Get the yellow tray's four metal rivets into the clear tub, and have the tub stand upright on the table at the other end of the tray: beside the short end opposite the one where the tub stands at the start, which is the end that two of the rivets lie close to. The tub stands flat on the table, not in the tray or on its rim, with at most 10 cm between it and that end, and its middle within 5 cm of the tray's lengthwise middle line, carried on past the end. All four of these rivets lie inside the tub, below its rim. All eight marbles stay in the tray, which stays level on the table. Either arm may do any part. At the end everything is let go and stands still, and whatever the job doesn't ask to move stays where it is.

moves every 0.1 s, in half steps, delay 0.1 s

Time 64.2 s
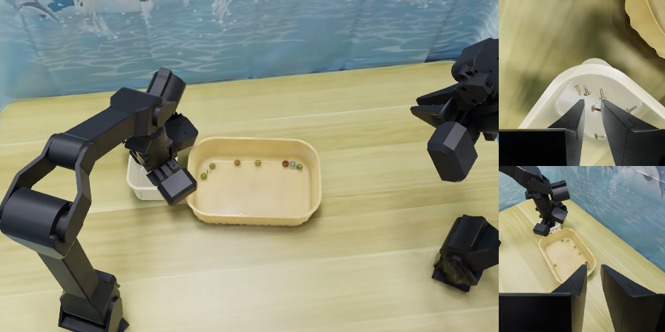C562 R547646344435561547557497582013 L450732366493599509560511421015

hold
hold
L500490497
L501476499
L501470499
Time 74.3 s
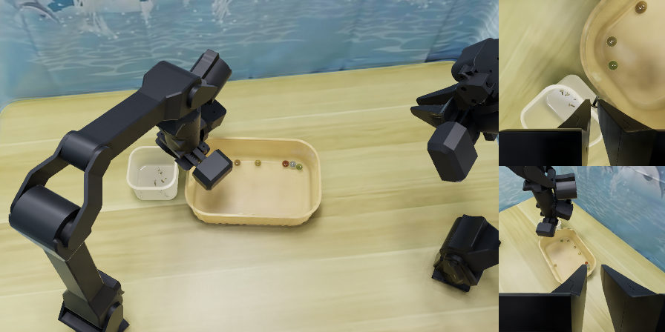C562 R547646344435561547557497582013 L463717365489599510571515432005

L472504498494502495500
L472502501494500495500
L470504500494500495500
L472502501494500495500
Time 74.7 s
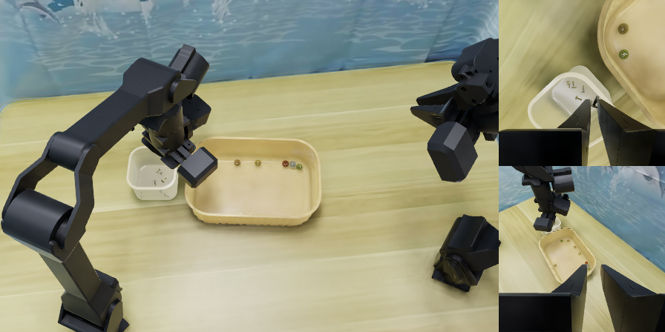C562 R547646344435561547557497582013 L457717365492599506572510431005

L472502498494502495500
L482502499496502496500
L490514499
L493524499497500497500
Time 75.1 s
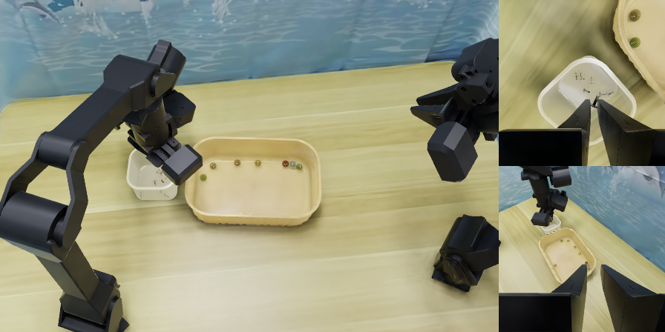C562 R547646344435561547557497582013 L452718366496600503571505430005

L493530499
L492530500
L493530499497500497500
L492530500
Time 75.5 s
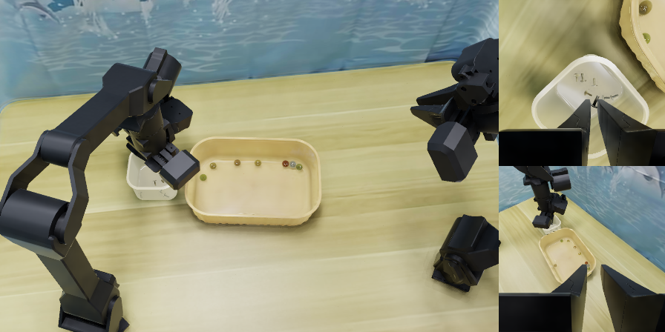C562 R547646344435561547557497582013 L451723365497600502572504431005

L497518500
L500518500
L500526500497502497500
L500532500
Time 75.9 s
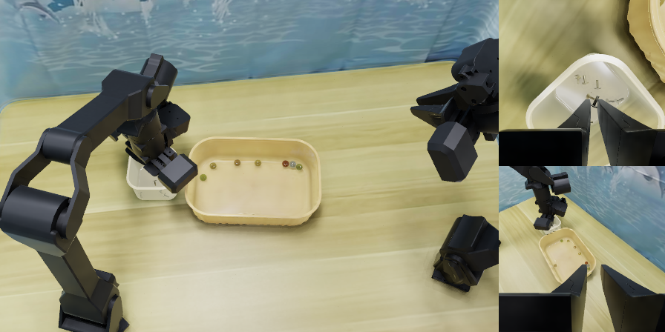C562 R547646344435561547557497582013 L450728366498600501572502431005

L500522500
L501516499
L501510499
L501508499500500500514
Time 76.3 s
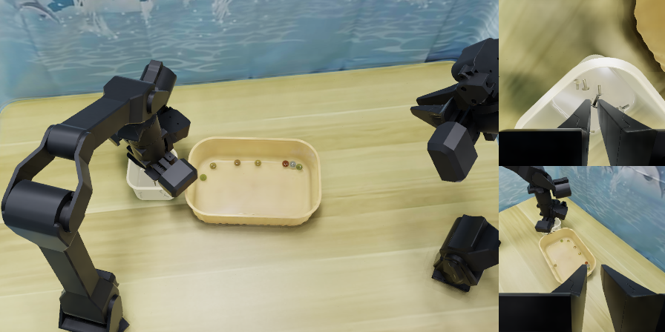C562 R547646344435561547557497582013 L450731365499600500572501430005

L500504500500500500512
L501502499499500499508
hold
hold
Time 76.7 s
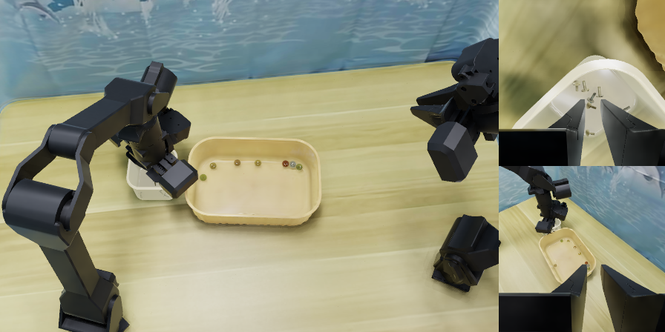C562 R547646344435561547557497582013 L450732365499600500572501430016

hold
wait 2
L499488499
L499476499
L501470501
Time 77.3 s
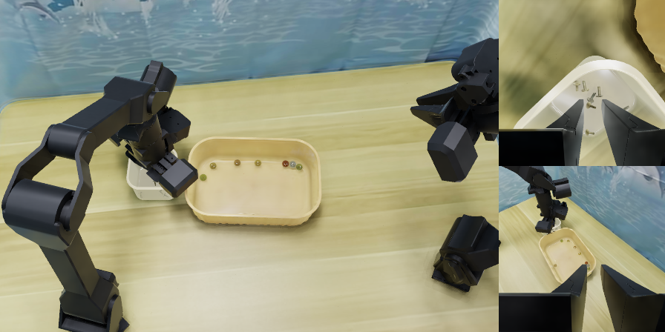C562 R547646344435561547557497582013 L450731365500600500572500430016

L500472500
L500470500
L500470500
L500468500
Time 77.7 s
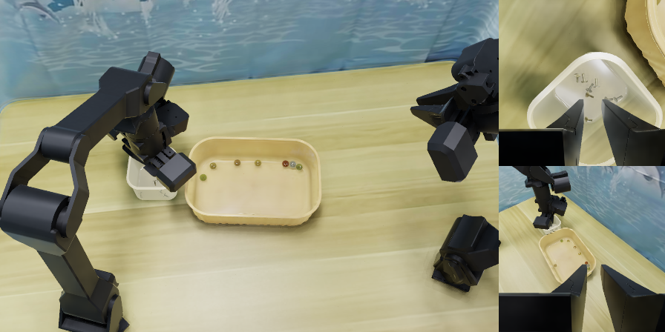C562 R547646344435561547557497582013 L450725365499600500572500430016

L501476499
L501476499
L500474500
L500474500
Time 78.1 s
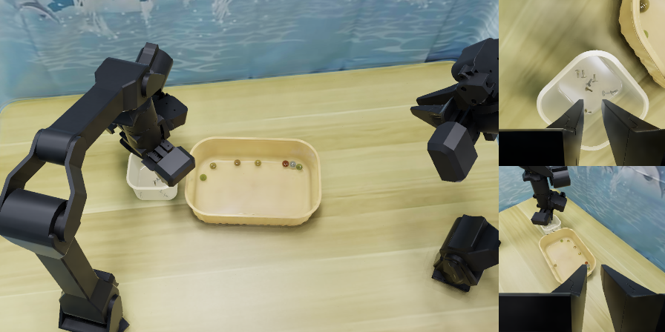C562 R547646344435561547557497582013 L450720365499600500572500430016

L500486500
L500496500
hold
hold
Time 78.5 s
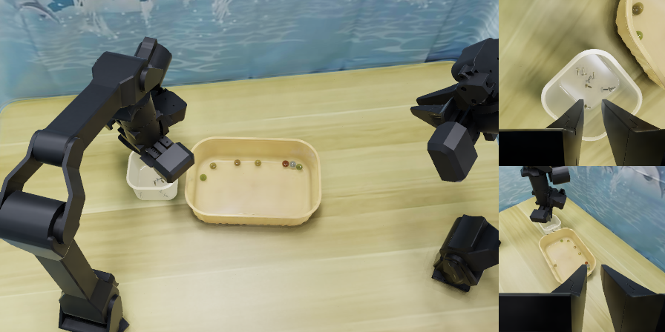C562 R547646344435561547557497582013 L450717365499600500572500430016

L501480501
L502440504
L500408500
L498418493
L498460496
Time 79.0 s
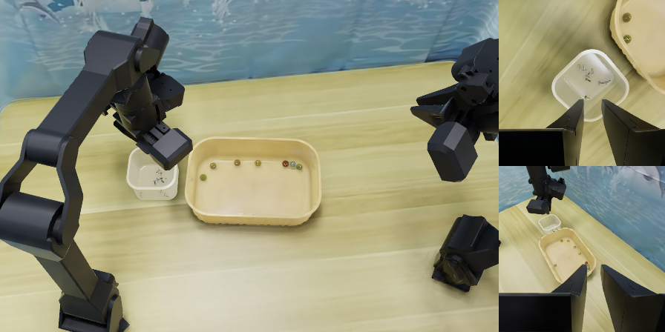C562 R547646344435561547557497582013 L450705366500600500572500430016

L500492500
hold
hold
hold
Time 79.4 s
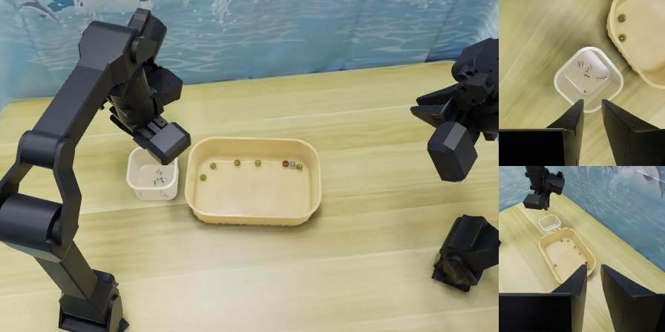C562 R547646344435561547557497582013 L450702365499600500572500430016

hold
hold
hold
hold
